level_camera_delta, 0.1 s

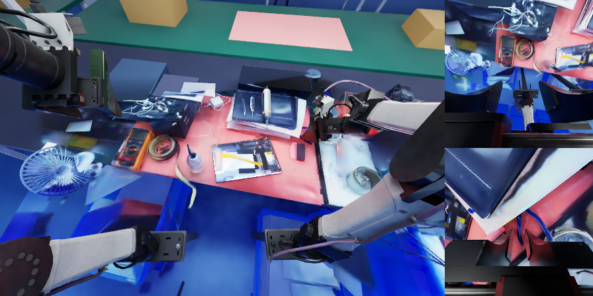R 338 515 336, -45 74 50, 84 16 52, 26. L -275 242 225, 0 89 46, 100 -1 2, 87. Camera 542, -1 88 48, 100 1 0

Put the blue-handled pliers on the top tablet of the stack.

R502506501500500499499 L500500500
